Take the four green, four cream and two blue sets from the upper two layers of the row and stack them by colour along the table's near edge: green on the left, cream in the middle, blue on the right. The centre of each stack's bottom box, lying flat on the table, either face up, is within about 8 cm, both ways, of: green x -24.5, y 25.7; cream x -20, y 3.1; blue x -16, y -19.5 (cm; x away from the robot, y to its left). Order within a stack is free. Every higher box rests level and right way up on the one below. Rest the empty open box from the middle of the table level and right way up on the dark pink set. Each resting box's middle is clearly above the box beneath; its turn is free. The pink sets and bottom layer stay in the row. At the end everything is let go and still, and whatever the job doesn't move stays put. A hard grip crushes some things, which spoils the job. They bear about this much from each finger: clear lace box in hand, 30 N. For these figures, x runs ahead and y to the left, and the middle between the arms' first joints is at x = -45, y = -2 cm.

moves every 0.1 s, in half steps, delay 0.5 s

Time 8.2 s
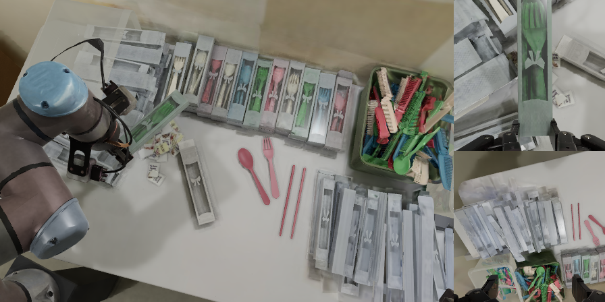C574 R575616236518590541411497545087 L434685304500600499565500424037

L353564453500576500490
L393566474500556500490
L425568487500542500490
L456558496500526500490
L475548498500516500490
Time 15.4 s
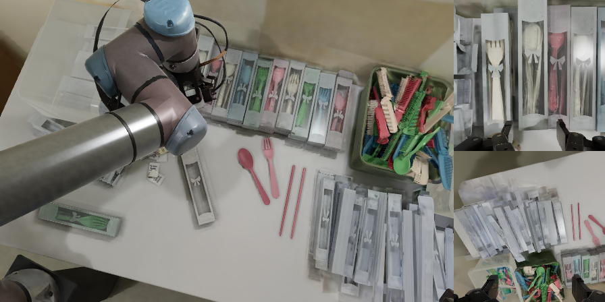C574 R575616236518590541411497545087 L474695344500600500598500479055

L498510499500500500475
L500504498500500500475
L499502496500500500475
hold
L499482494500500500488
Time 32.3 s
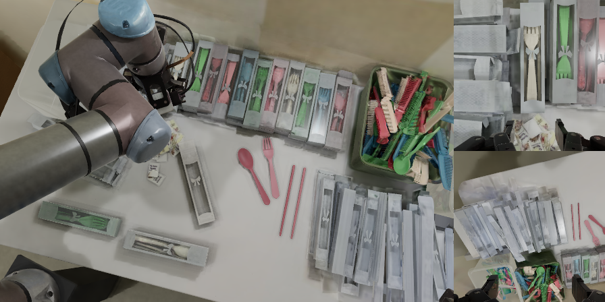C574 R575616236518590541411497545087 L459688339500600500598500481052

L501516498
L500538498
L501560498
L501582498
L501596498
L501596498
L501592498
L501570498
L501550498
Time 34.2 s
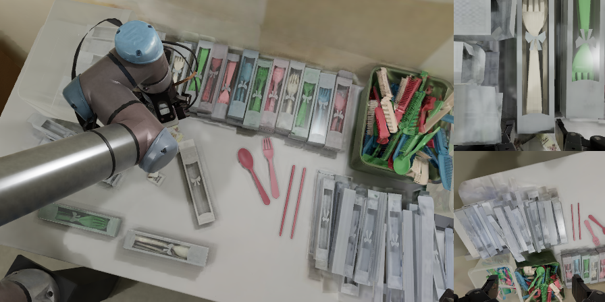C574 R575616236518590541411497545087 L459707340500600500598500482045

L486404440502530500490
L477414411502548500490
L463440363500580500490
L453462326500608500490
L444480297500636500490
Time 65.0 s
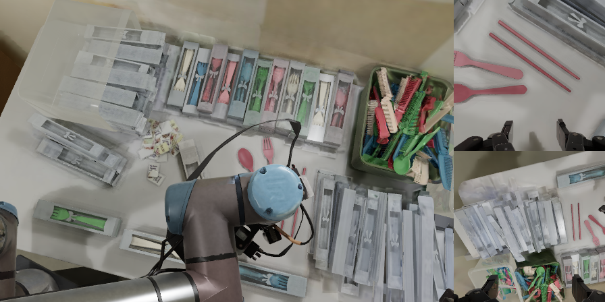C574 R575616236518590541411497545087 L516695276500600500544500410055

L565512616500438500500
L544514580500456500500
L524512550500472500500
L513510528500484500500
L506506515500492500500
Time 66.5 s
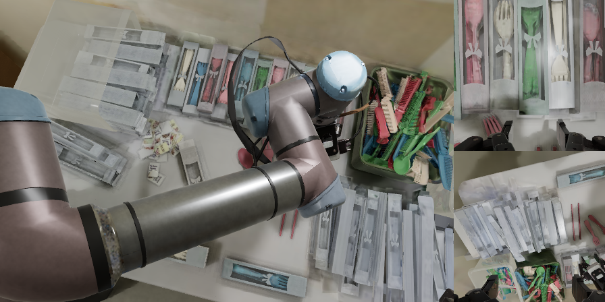C574 R575616236518590541411497545087 L542698319500600500597500475055

L502506500500498500500
L502522500
L502536500
L502552500
L500562500
L500556502
L501546506
L502530510
L503520514
L503512512
L504506509
L503504505
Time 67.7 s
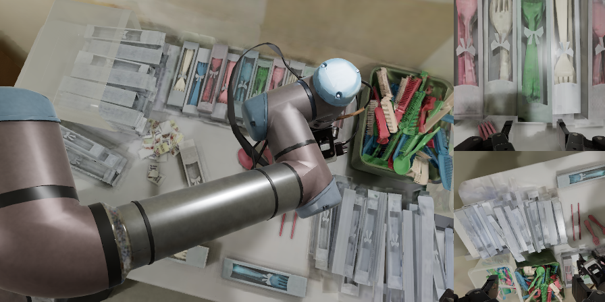C574 R575616236518590541411497545087 L542705319500600500597500475055

hold
L500502500500498500475
L500500500500498500475
L500498498500498500475
hold
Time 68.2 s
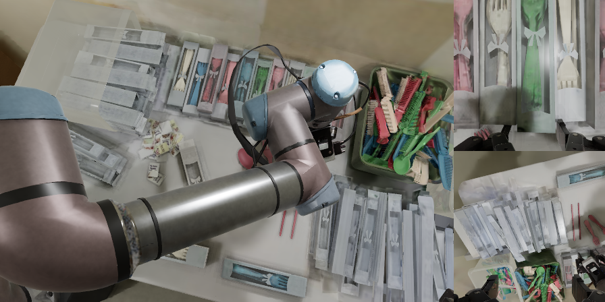C574 R575616236518590541411497545087 L542708321500600500597500476055

L499476496500500500488
L497456495500500500493
L488420491500500500493
L479388489502500500493
L444388482502504500490
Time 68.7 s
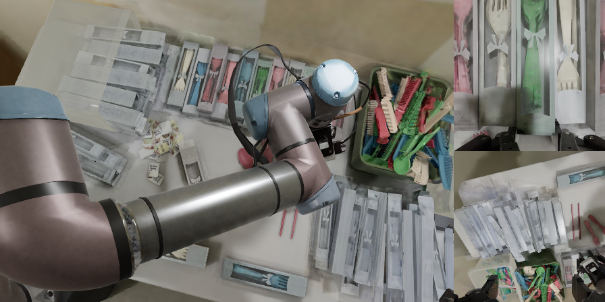C574 R575616236518590541411497545087 L542708321500600500597500476040

L412394478
L364424471500512500490
L323450466500518500490
L292472463500530500490
L274484459500538500490
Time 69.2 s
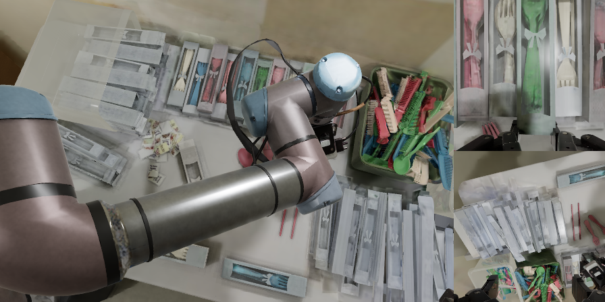C574 R575616236518590541411497545087 L541700321500600500597500477038

L264492457500552500490
L257496455500560498490
L255498455500572498490
L255500453500578498490
L255500453500586500490
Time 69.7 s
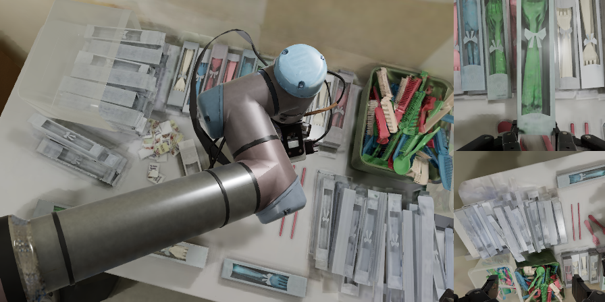C574 R575616236518590541411497545087 L520690316500600500595500470038

L255500453500592500490
L255500453500596500490
L255500453500600500490
L257502453500598500490
L257502453500598500490
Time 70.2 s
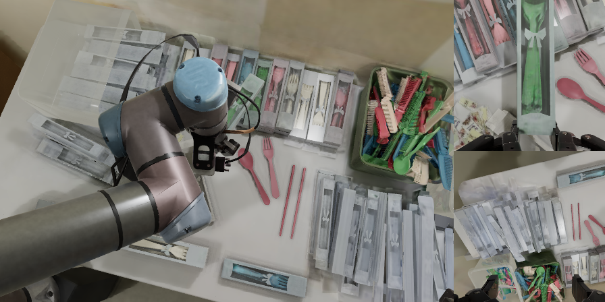C574 R575616236518590541411497545087 L484689310500600500581500441038

L256504451500592500490
L256504451500588500490
L259504452500580500490
L260506452500572500490
L282508455500562500490
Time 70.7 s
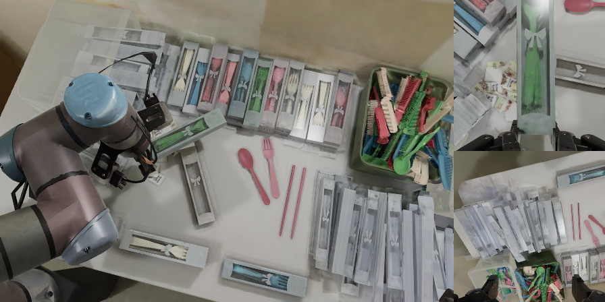C574 R575616236518590541411497545087 L447688304500600500543500410038

L303512458500552500490
L348514466500540500490
L387516475498530500490
L430516482498520500490
L460516489498512500490
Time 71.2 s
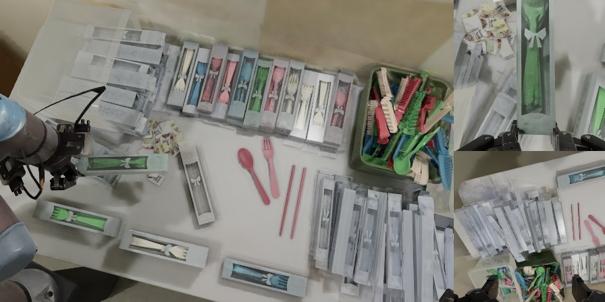C574 R575616236518590541411497545087 L411689297500600500500500400038

L480512492500506500490
L491508496
L496504499
hold
hold
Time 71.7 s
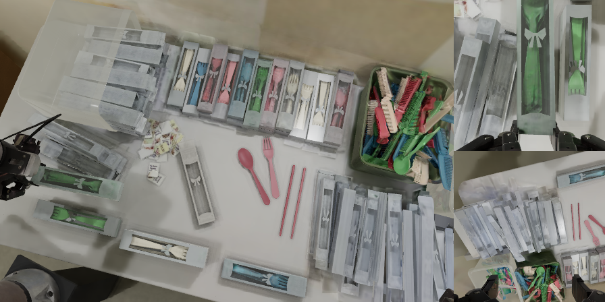C574 R575616236518590541411497545087 L389691293500600500480500402038

hold
hold
hold
L497500488
L495500479
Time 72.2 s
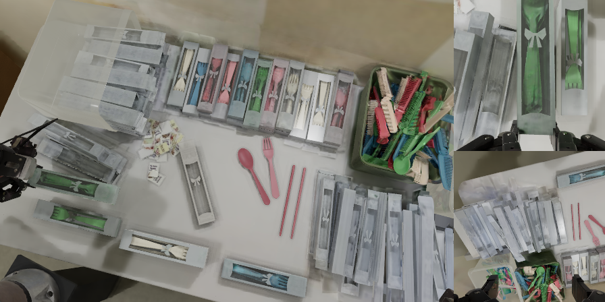C574 R575616236518590541411497545087 L387692292500600500478500402038

L488504451
L482506426
L479520412
L477534405
L482548424
L487558444
L492554465
L495546481
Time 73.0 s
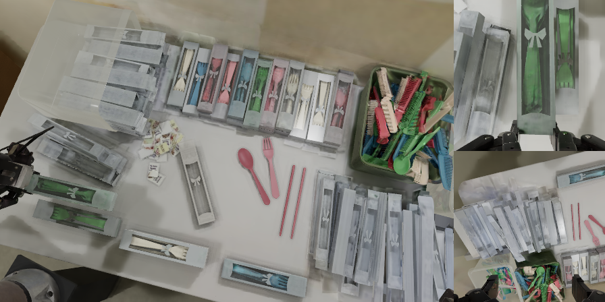C574 R575616236518590541411497545087 L386692287500600501478500402038

L500532490
L501520496
L501512498
L500506498
hold
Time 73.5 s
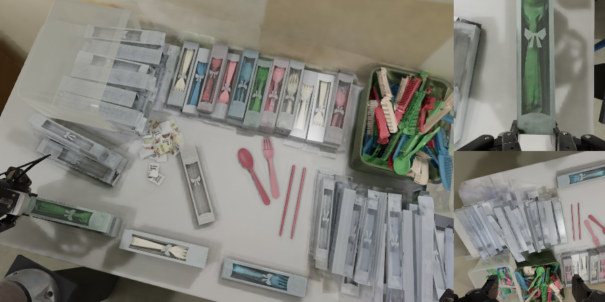C574 R575616236518590541411497545087 L383699277500600500478500402038

hold
hold
hold
L502488500500502500518
L502476500500502500518
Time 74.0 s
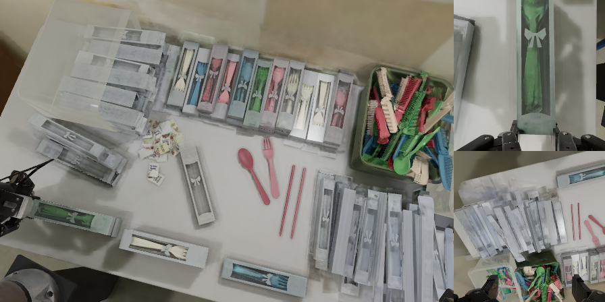C574 R575616236518590541411497545087 L383702276500600500478500402038

L507448503500500500518
L512424505500498500518
L539420516500492500509
L565424524500486500500
L612444539500478500500
L650464551500472500500
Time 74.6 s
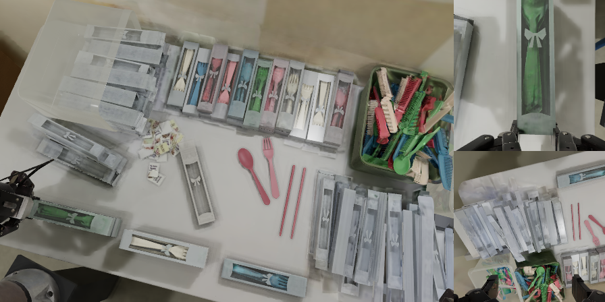C574 R575616236518590541411497545087 L383701276500600500478500403042

L686480563500464500500
L710488571500456498500
L723494575500448498500
L732498577500440498500
L736500578500434500500
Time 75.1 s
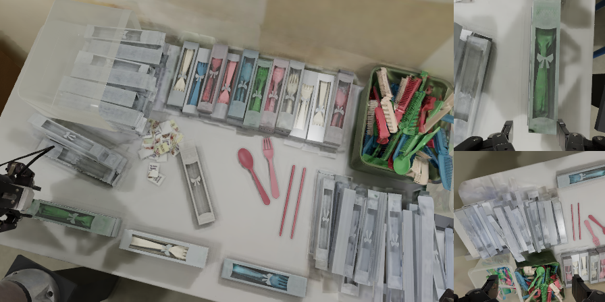C574 R575616236518590541411497545087 L390691279500600500483500401055

L739502579500428500500
L739502579500422500500
L739502581502420500500
L739502581502416500500
L739502581502416500500
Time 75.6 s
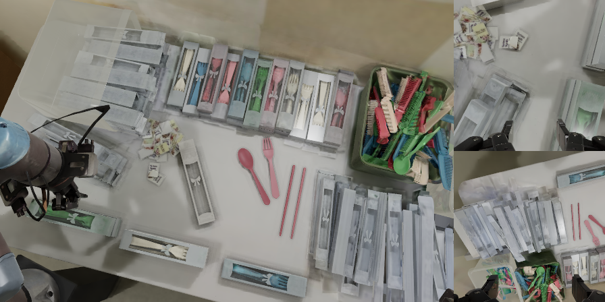C574 R575616236518590541411497545087 L420689289500600500507500400055

L739502581500416500500
L737502582500416500500
L737502582502420501500
L735502580505422505500
L735504580506428509500
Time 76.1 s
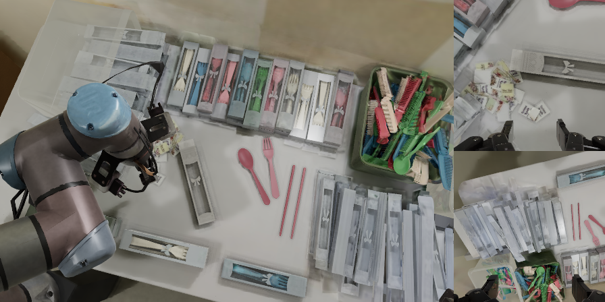C574 R575616236518590541411497545087 L456689301500600500545500411055

L735506580510434514500
L730516579510442516500
L726524578511448520500
L702538571509456519500
L679548562509464519500
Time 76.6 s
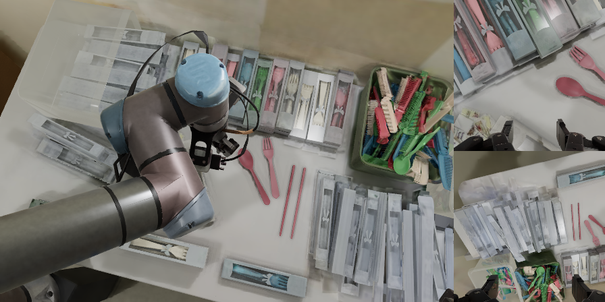C574 R575616236518590541411497545087 L492689314499600501579501438055

L634556546506472515500
L596558533505480511500
L560552521502488508500
L534546513501492504500
L518532506
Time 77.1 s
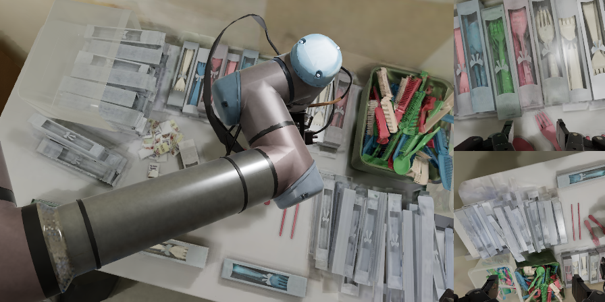C574 R575616236518590541411497545087 L526691326490599504593511465055

L509520502
L504510501
L502504501
hold
hold
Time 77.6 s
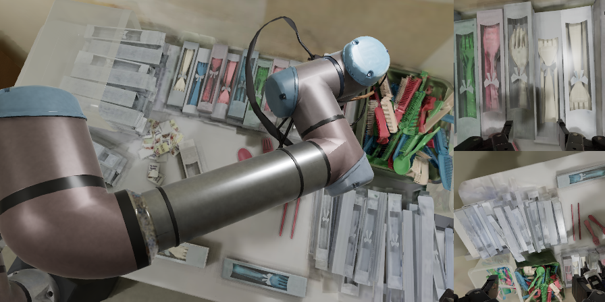C574 R575616236518590541411497545087 L540699331483599504595517474055

hold
hold
L498508500
L498518500
L498524500
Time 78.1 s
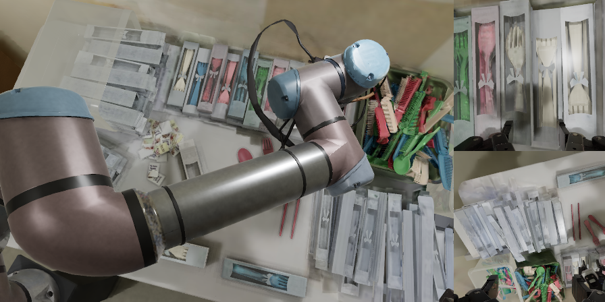C574 R575616236518590541411497545087 L541702331483599504595517475055

L496530501
L496524501
L496518501
L496514501
L496510501
L496506501
L496506501
L495504495
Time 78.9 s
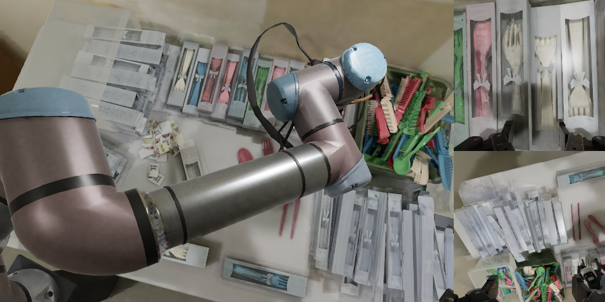C574 R575616236518590541411497545087 L541704331484599504595517475055

L493502489
L494500483
L493500477
L493468477
L495438479
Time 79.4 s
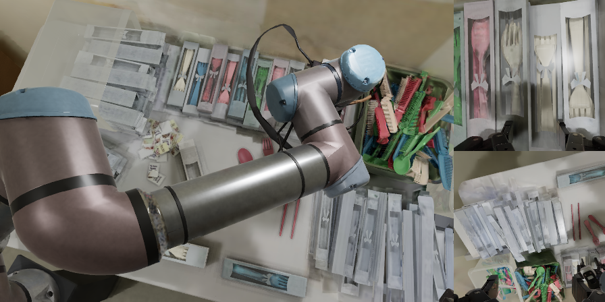C574 R575616236518590541411497545087 L541705331484599504595517475055

L496440482
L500444490
L503462493
L503476495
L500500500
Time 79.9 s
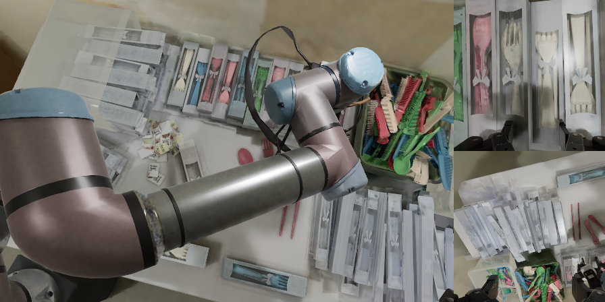C574 R575616236518590541411497545087 L540705329483599504595517475055

L500500500
hold
hold
hold
hold
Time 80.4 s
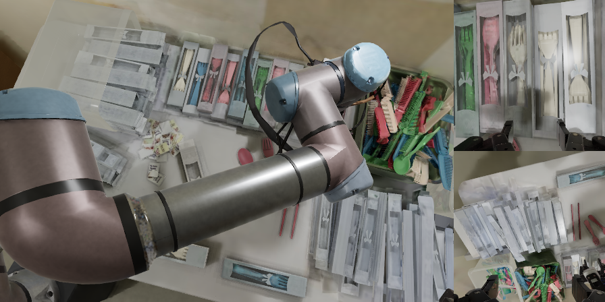C574 R575616236518590541411497545087 L539699328483598504595518475055

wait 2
L495498495500500498500
L489498490499500494500
L475500479497500486500
L462500470495498479500
L452504464492498475500
L448508461491498471500
L458524469493498477500
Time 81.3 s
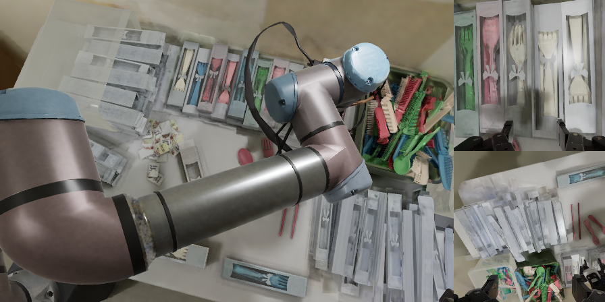C574 R575616236518590541411497545087 L539699328484599504595517475055

L468538477496498482500
L478546487498500490500
L488550493
L495540503
L498530511
